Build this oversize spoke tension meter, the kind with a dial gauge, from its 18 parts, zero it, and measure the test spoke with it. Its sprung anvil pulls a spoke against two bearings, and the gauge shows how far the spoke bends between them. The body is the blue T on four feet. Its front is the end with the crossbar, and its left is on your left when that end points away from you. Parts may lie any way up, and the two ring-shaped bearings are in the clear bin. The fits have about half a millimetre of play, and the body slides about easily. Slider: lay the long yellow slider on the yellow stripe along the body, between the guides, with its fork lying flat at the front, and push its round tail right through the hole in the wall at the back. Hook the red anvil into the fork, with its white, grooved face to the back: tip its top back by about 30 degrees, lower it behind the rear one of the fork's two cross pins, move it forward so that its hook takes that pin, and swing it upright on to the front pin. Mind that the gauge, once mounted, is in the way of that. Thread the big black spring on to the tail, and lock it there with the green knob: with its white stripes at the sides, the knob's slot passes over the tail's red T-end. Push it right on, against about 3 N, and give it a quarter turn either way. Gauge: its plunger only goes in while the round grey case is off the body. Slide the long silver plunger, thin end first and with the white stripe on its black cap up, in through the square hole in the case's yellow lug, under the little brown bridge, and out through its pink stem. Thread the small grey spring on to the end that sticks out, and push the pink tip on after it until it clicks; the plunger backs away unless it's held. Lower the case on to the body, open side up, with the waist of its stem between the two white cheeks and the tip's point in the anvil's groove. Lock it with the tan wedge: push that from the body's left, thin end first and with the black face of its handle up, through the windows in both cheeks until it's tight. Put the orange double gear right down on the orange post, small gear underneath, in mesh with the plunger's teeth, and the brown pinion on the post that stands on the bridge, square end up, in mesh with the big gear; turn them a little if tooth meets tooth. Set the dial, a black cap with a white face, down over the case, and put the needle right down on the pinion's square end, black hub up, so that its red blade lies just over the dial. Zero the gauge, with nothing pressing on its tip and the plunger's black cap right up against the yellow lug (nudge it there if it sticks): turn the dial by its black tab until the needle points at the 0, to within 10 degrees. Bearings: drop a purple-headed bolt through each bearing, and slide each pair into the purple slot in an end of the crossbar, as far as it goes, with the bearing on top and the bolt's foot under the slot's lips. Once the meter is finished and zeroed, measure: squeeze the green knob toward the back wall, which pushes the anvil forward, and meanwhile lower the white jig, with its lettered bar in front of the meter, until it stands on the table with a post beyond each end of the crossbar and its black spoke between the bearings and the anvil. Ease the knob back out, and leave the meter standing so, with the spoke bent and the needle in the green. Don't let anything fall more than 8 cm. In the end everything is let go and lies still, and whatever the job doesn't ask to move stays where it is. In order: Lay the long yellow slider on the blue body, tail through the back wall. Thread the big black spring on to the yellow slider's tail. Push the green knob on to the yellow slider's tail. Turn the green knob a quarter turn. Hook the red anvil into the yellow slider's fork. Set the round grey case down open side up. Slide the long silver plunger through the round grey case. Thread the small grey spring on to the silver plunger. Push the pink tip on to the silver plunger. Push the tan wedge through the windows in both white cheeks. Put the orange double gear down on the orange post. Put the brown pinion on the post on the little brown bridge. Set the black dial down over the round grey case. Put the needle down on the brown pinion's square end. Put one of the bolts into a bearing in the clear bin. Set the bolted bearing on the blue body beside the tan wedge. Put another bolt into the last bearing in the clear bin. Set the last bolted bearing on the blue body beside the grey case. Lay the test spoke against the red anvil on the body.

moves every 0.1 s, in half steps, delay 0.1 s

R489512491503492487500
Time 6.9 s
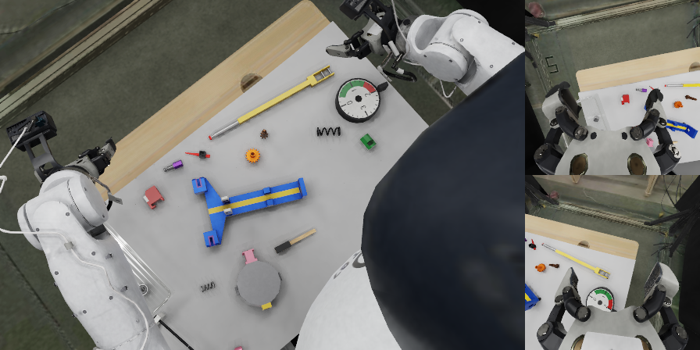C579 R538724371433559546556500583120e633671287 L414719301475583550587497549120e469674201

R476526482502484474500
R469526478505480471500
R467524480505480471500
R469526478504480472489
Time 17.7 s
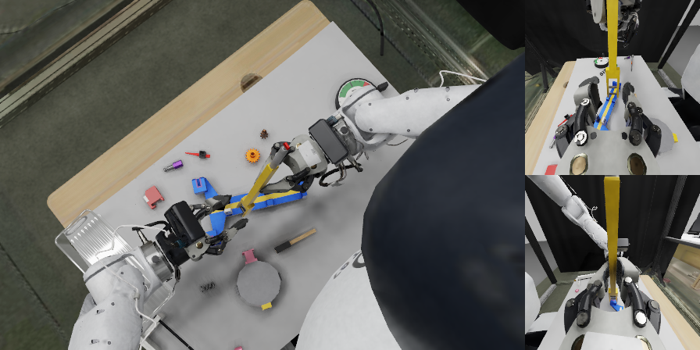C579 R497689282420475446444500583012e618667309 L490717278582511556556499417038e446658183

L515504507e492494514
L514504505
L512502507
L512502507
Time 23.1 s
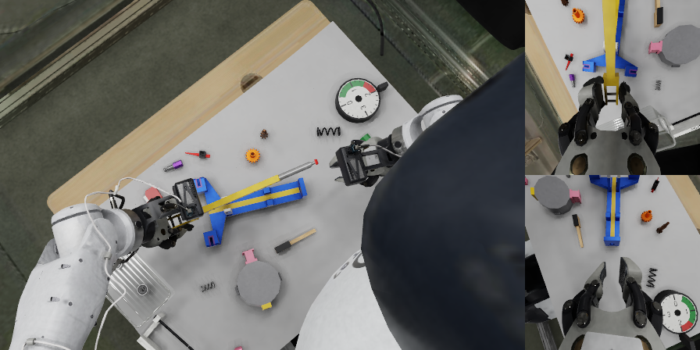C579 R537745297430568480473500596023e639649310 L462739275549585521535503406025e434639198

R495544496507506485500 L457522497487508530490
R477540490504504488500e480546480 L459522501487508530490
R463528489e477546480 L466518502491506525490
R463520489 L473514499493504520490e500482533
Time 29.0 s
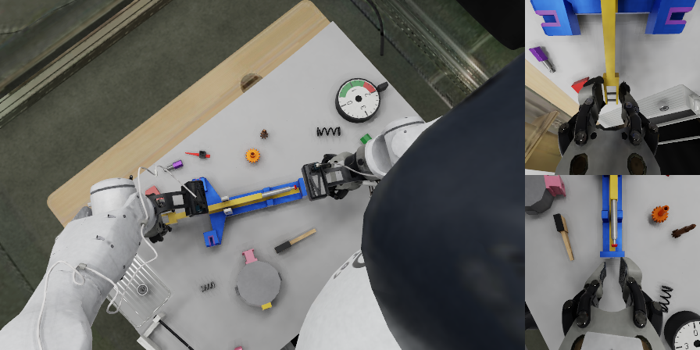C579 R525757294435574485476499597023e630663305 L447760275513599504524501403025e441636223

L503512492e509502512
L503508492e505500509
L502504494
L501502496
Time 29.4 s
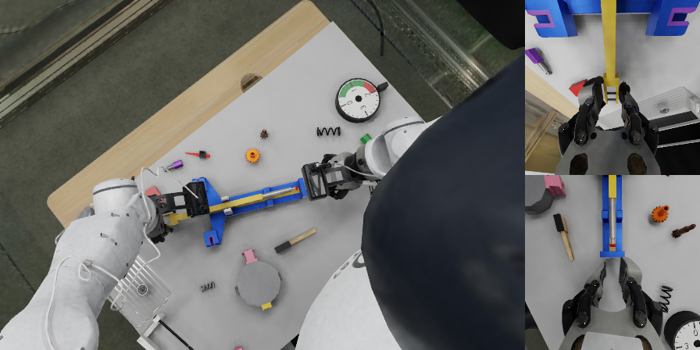C579 R525757294435574485476499597023e630663305 L448762275513599503524500403025e442637224

L501502496
L501502496
L501502496
L502502497
L502502497
L502502497
L502502497
L502502497
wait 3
L500500497499500504490
L500500497498500509490
L502500501497500508490
L502498507498500506490
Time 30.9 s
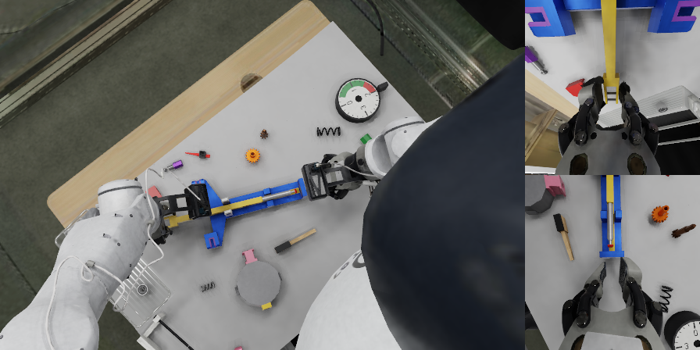C579 R525757294435574485476499597023e630663305 L448762274508600501524499403025e442637224

L501498506500500507490
L499498504500500510490
L502498504500500507490
L504498505
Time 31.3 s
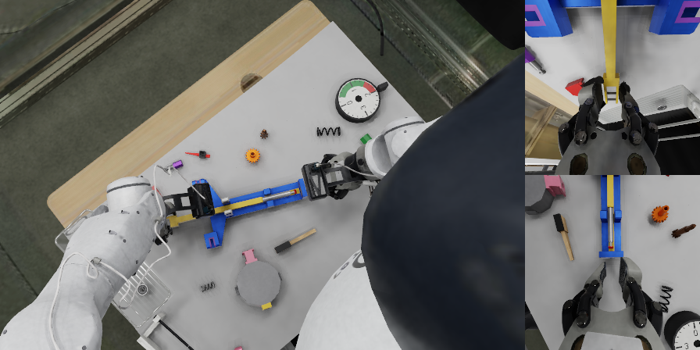C579 R525757294435574485476499597023e630663305 L448762274503600500524499403025e442637225

L502498504
L499498504
L499498504
L499498504
L500498503
L500498503
L500498503
L499498504
L499498504
L500498503
hold
L503498500
L504498495502498501490
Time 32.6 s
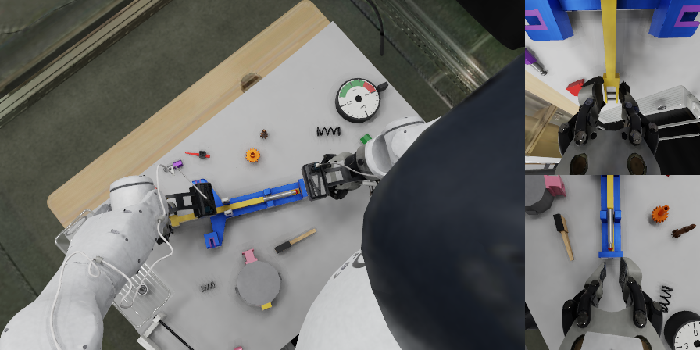C579 R525757294435574485476499597023e630663305 L448762274502600500524499403025e442637225

L510500497
L516500502
L522500504
L525500507
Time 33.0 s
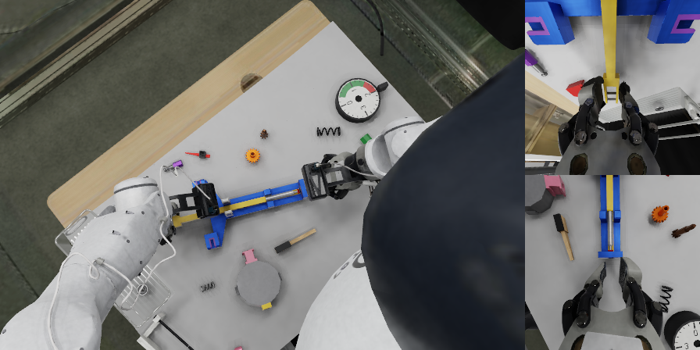C579 R525757294435574485476499597023e630663305 L450762274501600500525500403025e442637225

L518500503
L515500504
L515502504
L516502505
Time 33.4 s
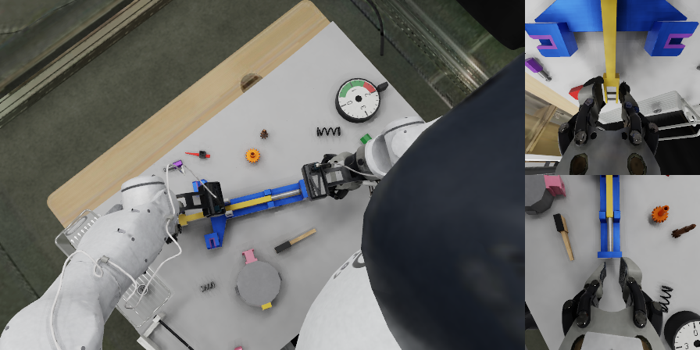C579 R525757294435574485476499597023e630663305 L453762275501600500525500403025e443637225

L516500505
L516500505
L519500505
L512500504
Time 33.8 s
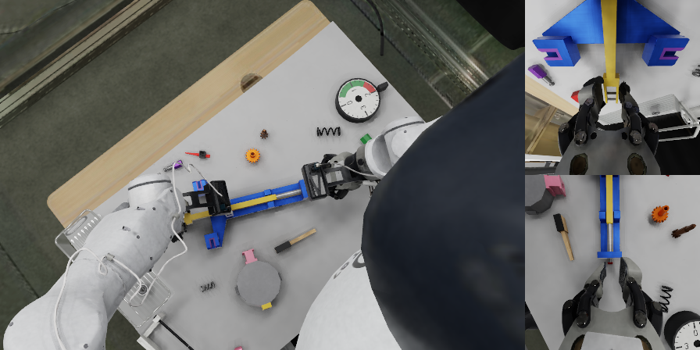C579 R525757294435574485476499597023e630663305 L456762275501600500525500403025e443638226

L506500502
hold
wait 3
L519500505
L535500510
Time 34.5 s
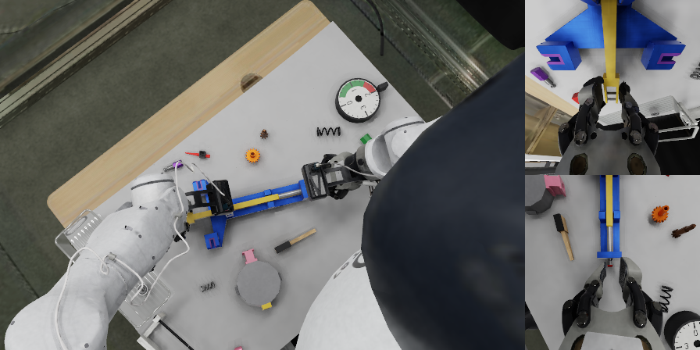C579 R525757294435574485476499597023e630663305 L457762276501600500525500403025e444638227

L530500508
L524500505
L524500505
L528500506
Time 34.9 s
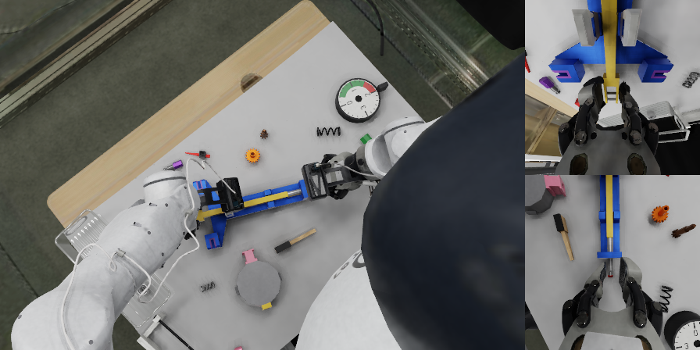C579 R525757294435574485476499597023e630663305 L463762277501600500525500403025e445639228

L515500504
L512502504
L515502504
L515500504
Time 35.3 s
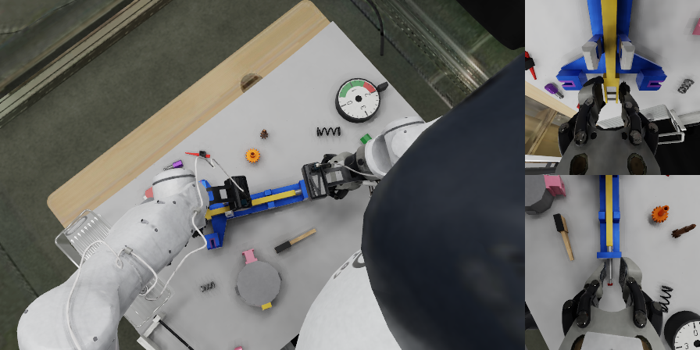C579 R525757294435574485476499597023e630663305 L466762278502600500525500403025e446639229

L513500503
L515500504
L513500503
L508500503
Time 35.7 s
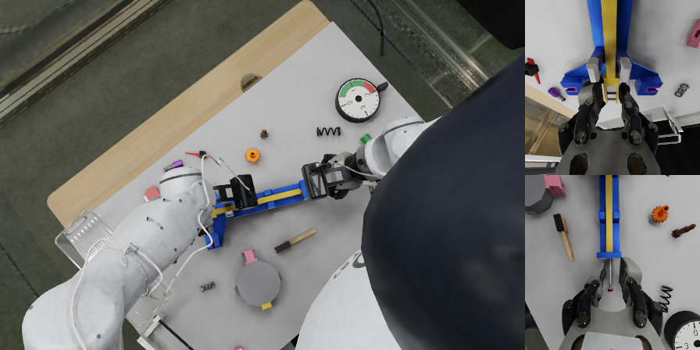C579 R525757294435574485476499597023e630663305 L469762278501600500525500403025e447640229

hold
hold
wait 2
R507476500
R515454504
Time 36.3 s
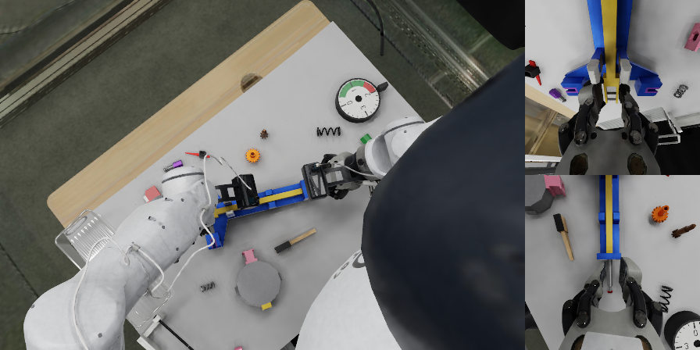C579 R525757294435574485476499597023e631662306 L469762278501600500525500403025e447640230

R520464523502504491506
R524484538502506481506
R520496556504510475516
R518506569506512472513
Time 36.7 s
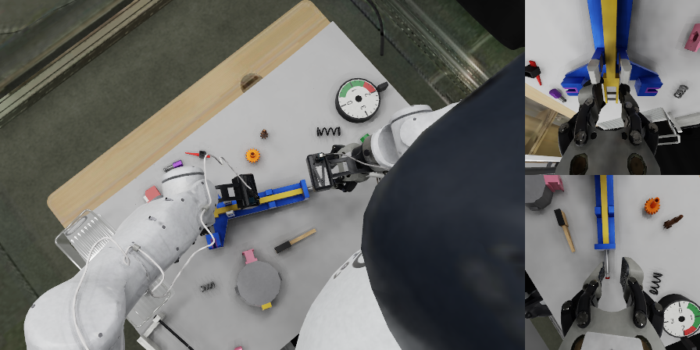C579 R530752299442581487479501598030e633658308 L469762279501600500525500403025e447640230

R516510571506512469508
R516510571506512469500
R513508565505512474500
R510508556504510478500
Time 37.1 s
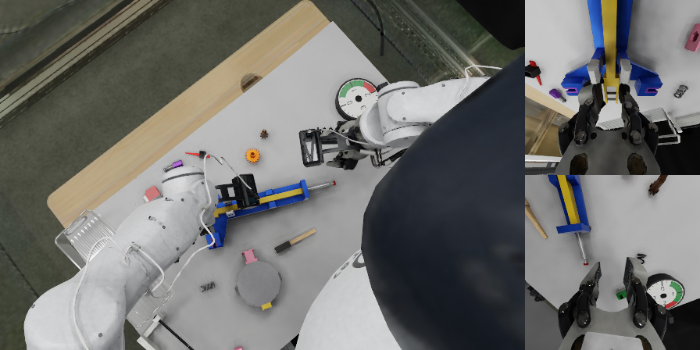C579 R535755312462592494488501599041e629659311 L469762279501600500525500403025e447640230

R507506543503508482500
R503502525502504491500
R501502521502504494500
R506504522502504491500
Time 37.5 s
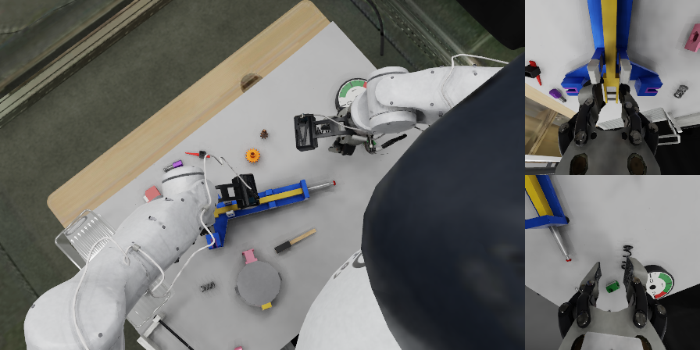C579 R538756320473596498492500600041e625661312 L469762279501600500525500403025e447640230

R503502522502504491500
R503502520502504491500
R502502517500504493500
R502502514499504494500
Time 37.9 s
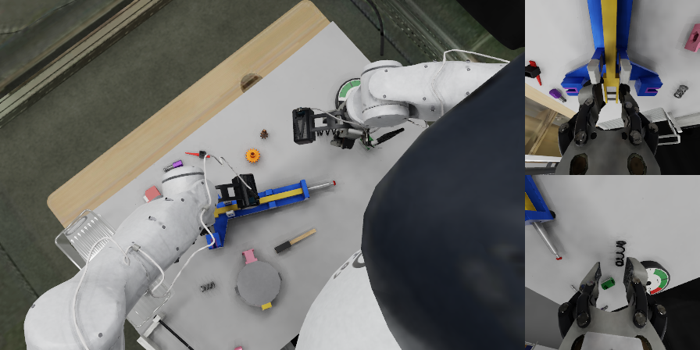C579 R539757323479598499495500600041e622662313 L469762279501600500525500403025e447640230

R503502515502502494500
R503500515502502494500
R500500510
R499500504
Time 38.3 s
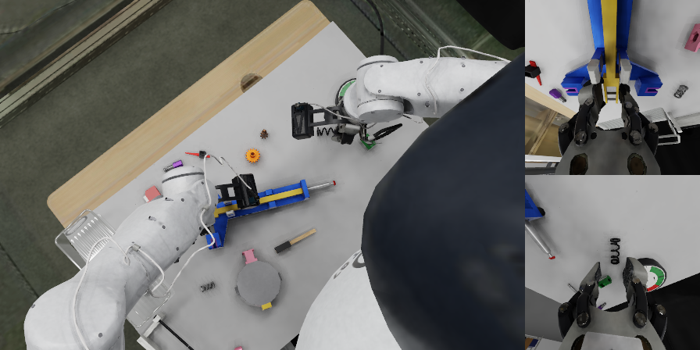C579 R540757326483599500496499600041e621662314 L469762279501600500525500403025e447640230

hold
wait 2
R496516502
R493528502
R493530502
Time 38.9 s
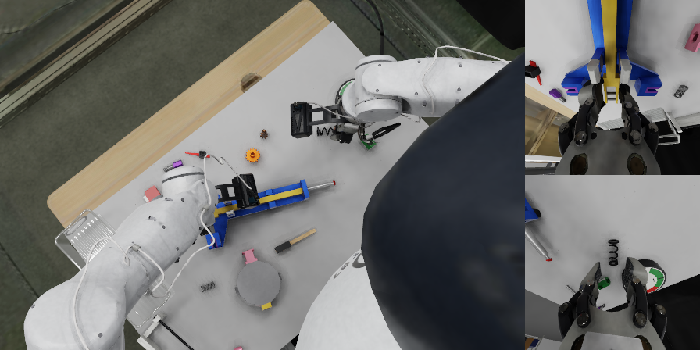C579 R539760327483599500497499600041e619663313 L469762279501600500525500403025e447640230

R493522502
R496518502
R496516499
R497516500
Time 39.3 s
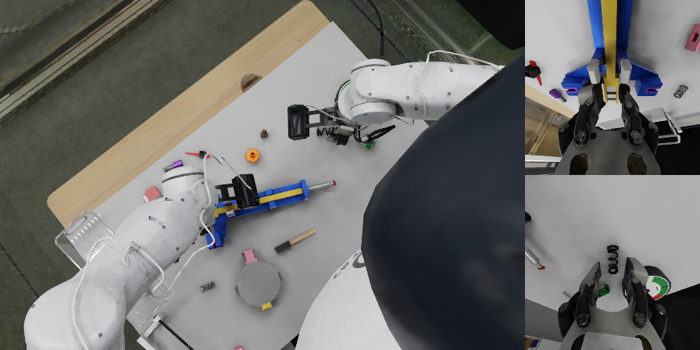C579 R538764327483599500497499600041e617665312 L469762279501600500525500403025e447640230

R496514499
R497514500
R496512499
R498506499
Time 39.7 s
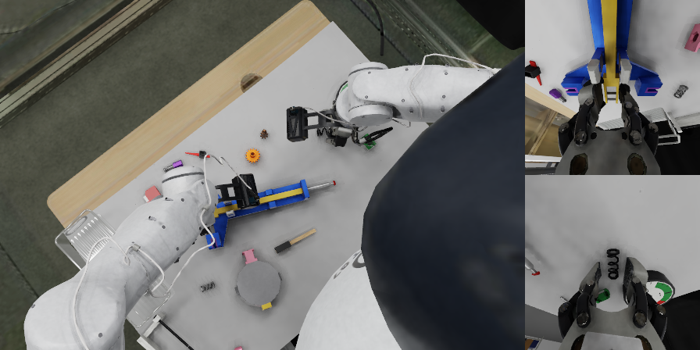C579 R538767327483599500497499600041e616666312 L469762279501600500525500403025e447640230

hold
hold
hold
R499500502500500500460
R499500502500500500460
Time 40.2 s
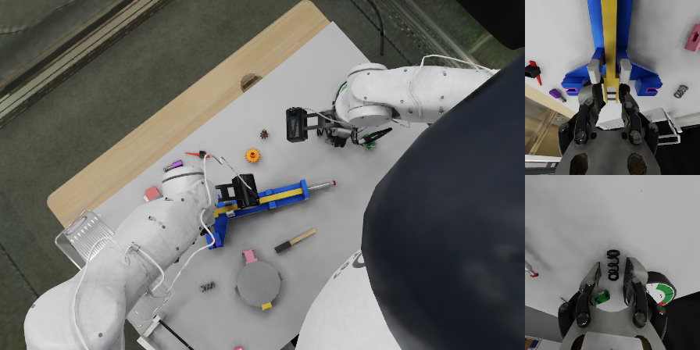C579 R538767327483599500497499600027e615667312 L469762279501600500525500403025e447640230

R500500500500500500474
R498500499500500500482
R498500499500500500482
R500500500500500500482
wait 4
R500472500
R500444500
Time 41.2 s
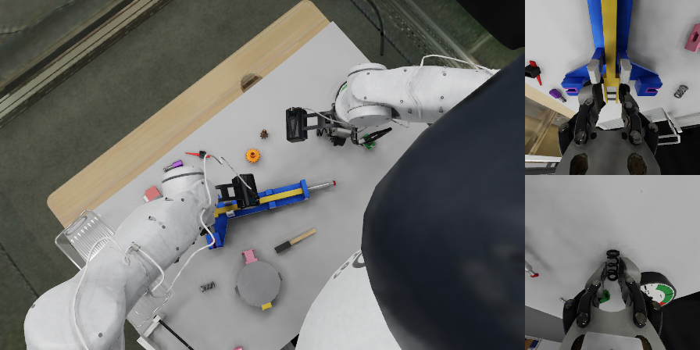C579 R538766326484599500497500600019e617665312 L469762279501600500525500403025e447640230

R508438473502492501490
R519446442502486501490
R528478424499484502490
R530502425497484500490
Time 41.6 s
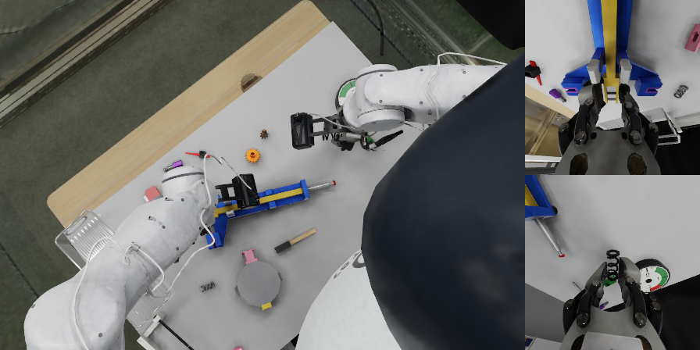C579 R540755318482598500489498599019e623662313 L469762279501600500525500403025e447640230

R531512430498484499490
R521508450500490500490
R518514461498492499490
R513518467500492500490
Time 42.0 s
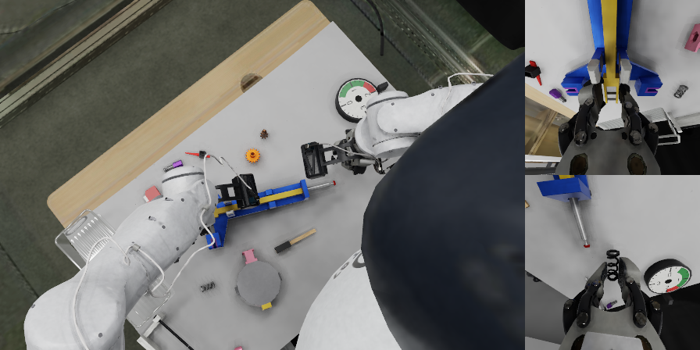C579 R545757308483598498481499598019e626661311 L469762279501600500525500403025e447640230

R513520467498494499490
R510516470497496500490
R507512478499496502490
R509510482
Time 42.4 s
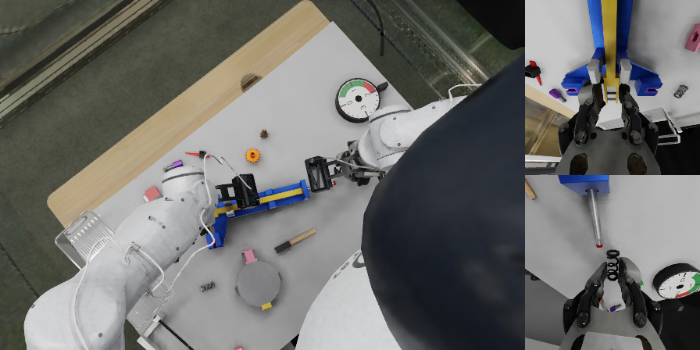C579 R547761302482598497477499597019e627662310 L469762279501600500525500403025e447640230

R508510486500496500490
R507508485
R507508485
R507510485498498499490
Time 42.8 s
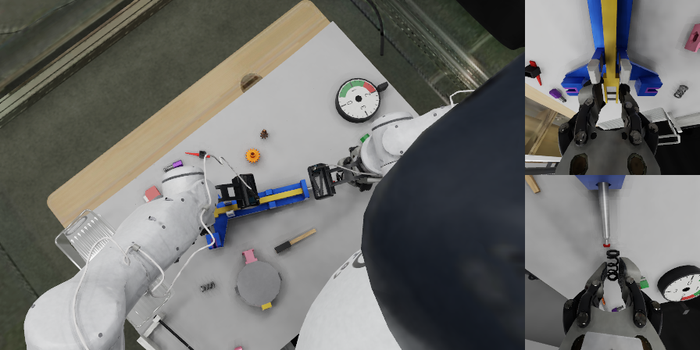C579 R548762300482598497475499597019e627662309 L469762279501600500525500403025e447640230

R503506490
R502504494
hold
hold
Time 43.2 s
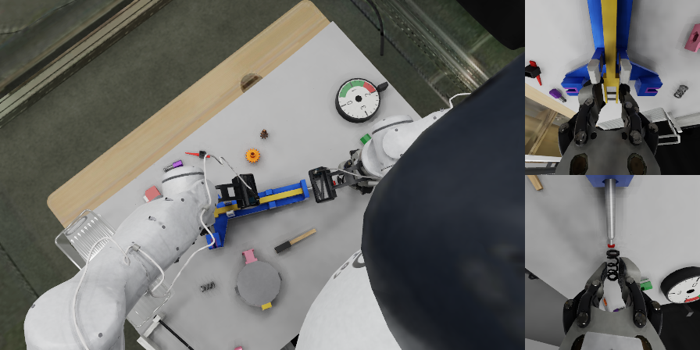C579 R548763299483598496474499597019e627663309 L469762279501600500525500403025e447640230

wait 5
R497498498
R492498497501498498490
R482498497
R471498495
R468498496
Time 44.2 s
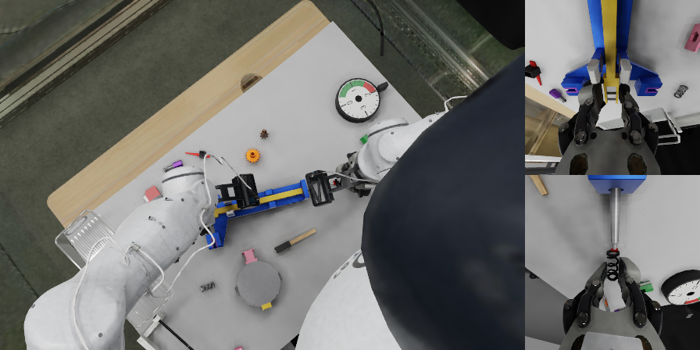C579 R546763297484599496474499596019e625664308 L469762279501600500525500403025e447640230

R468498493
R470498497
R471498495
R478498496
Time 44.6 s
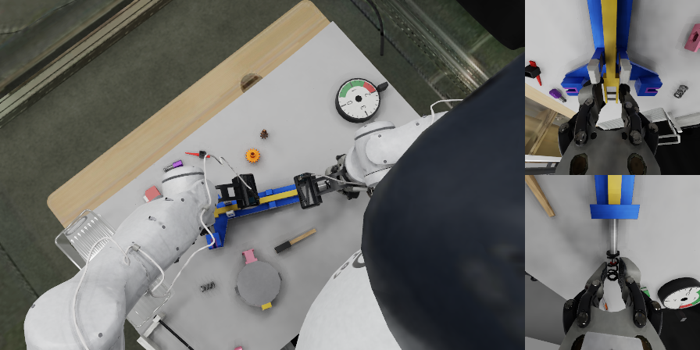C579 R540763296484599496473499596019e621667308 L469762279502600500525500403025e447640230

R488498499
R488498499
R486498499
R482498497
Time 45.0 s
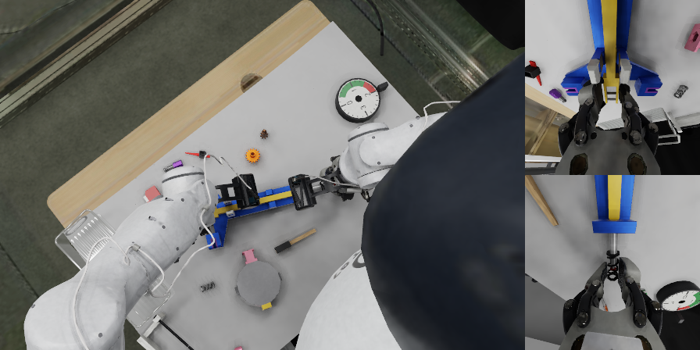C579 R538763295483599496474499596019e619668307 L469762279502600500525500403025e447640230

R484498498
R488498499
R493498500
R496498502
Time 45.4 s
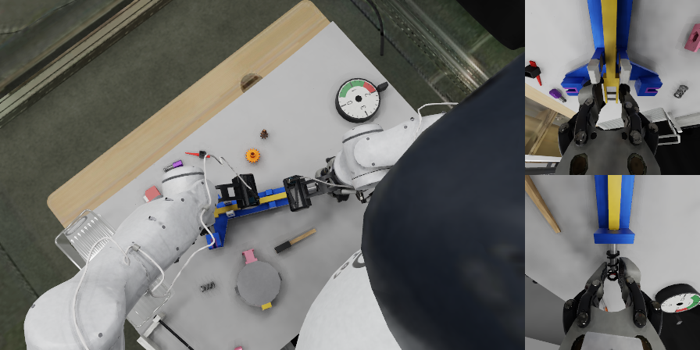C579 R536763295483599496474499596019e617669307 L469762279502600500525500403025e447640230

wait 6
R498498499500502500514
R498498499500502500514
R498500499500500500511
hold
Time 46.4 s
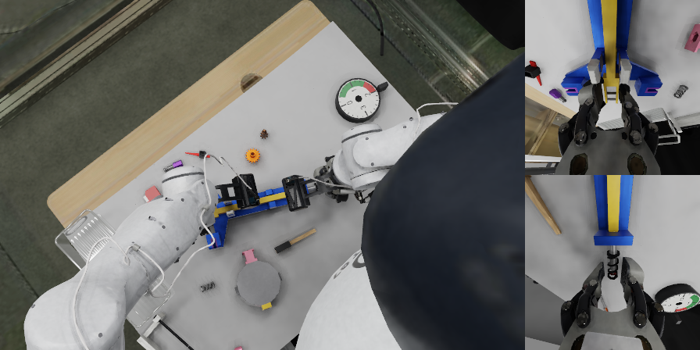C579 R535763295483599496474499597031e617669307 L469762279502600500525500403025e447640230

hold
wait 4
R508472503500502500500
R514446505500504500500
R519460517500520500500
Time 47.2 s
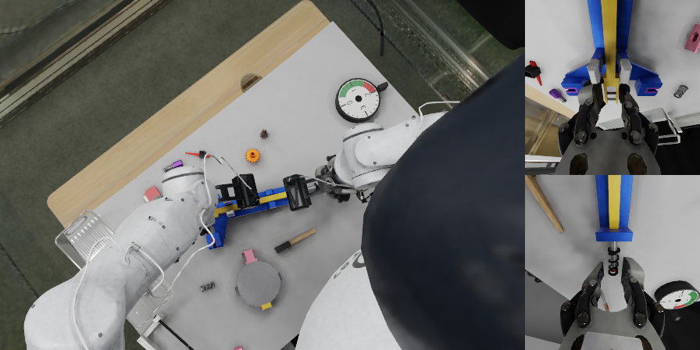C579 R536757295484599497475499597031e619668308 L469762279502600500525500403025e447640230

R525484524500532500500
R533498526500536497500
R533502526500538497500
R533504526500538497507
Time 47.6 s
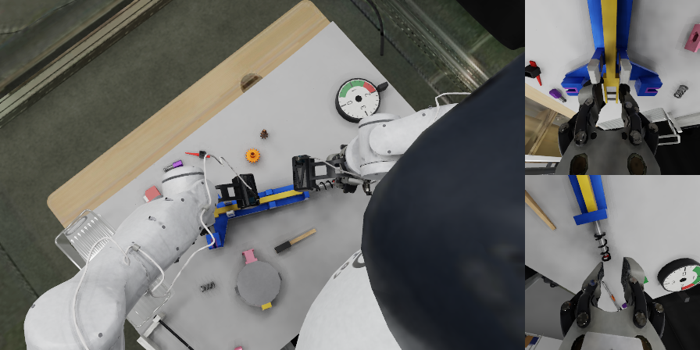C579 R541756300484599501497499600031e624665308 L469762279502600500525500403025e447640230

R533502526498538499507
R532502527500538500500
R532502527501538498500
R533504526498538499505
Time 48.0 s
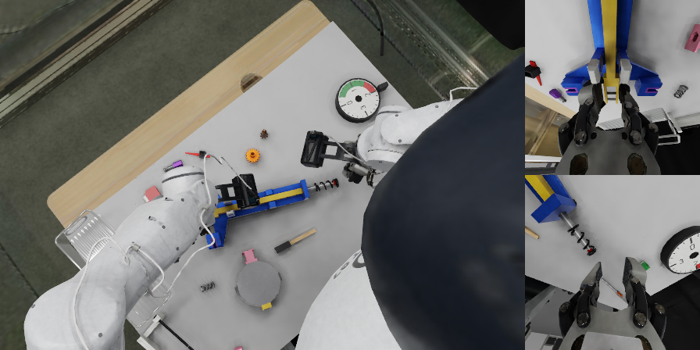C579 R547756306486599505526499597038e629664306 L469762279502600500525500403025e447640230

R532502527500538500505
R535504530502540501500
R533504526500540500500
R522502514500522500500
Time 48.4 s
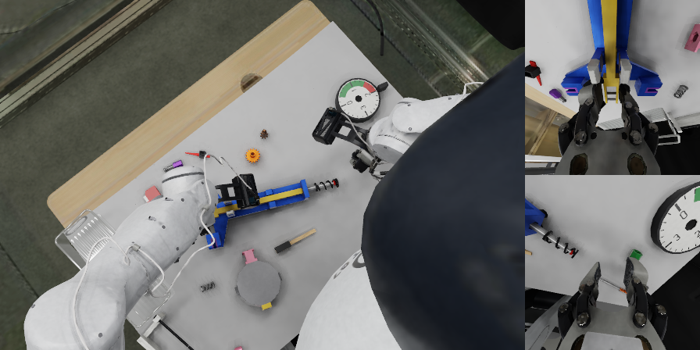C579 R553757312487599509552499585042e633662304 L469762279502600500525500403025e447640230

R516502515502518501500
R521502516500524500500e513502483
R522502517500524500500e515502481
R515502507500514500500
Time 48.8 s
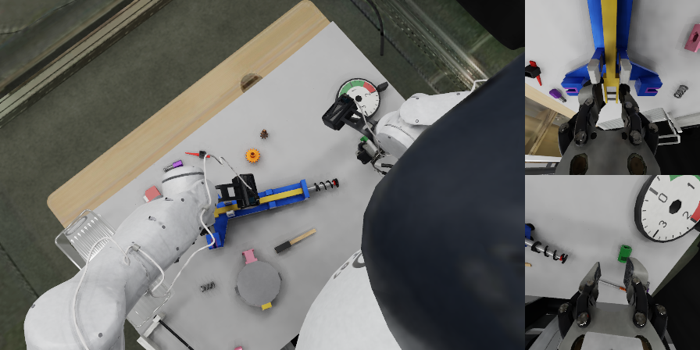C579 R557757316489599512565499576042e635661302 L469762279502600500525500403025e447640230

R511502506500510500500
R511500509500512500500
R513502510502514501500
R513502510502514501500
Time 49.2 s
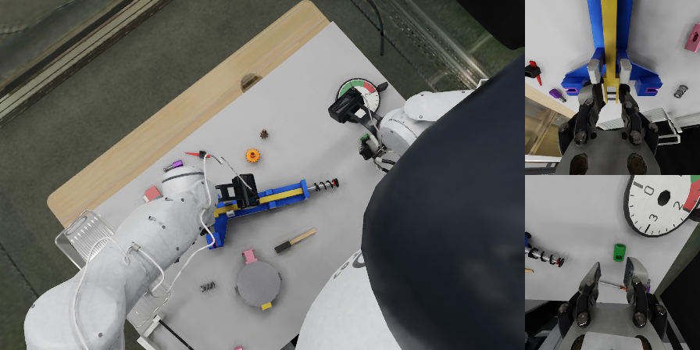C579 R559757318489599513572499570042e636661300 L469762279502600500525500403025e447640230

R515502509500514500500
R513502510500512500500
R509502505500506500500
R504500501e503504490
